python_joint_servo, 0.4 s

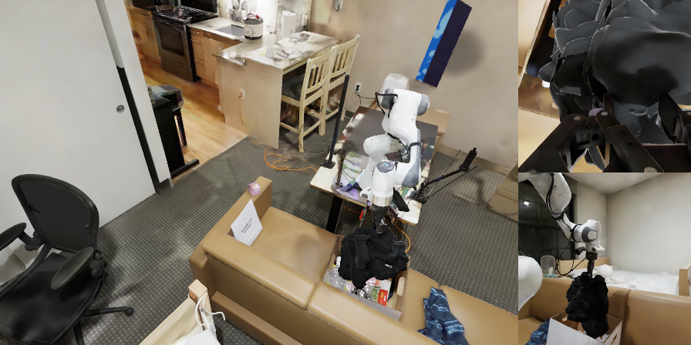R joints 45 1 -38 -125 16 133 62, 564 105 560, 13 18 -98, 88 43 20, 48. Camera 1578 46 1680, -65 -36 -66, -48 87 0
arm.servo_j([0.789, 0.026, -0.662, -2.178, 0.272, 2.324, 1.077])
arm.gripper.move(0.048)

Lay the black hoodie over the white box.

arm.servo_j([0.752, 0.147, -0.624, -2.213, 0.450, 2.438, 0.933])
arm.gripper.move(0.010)
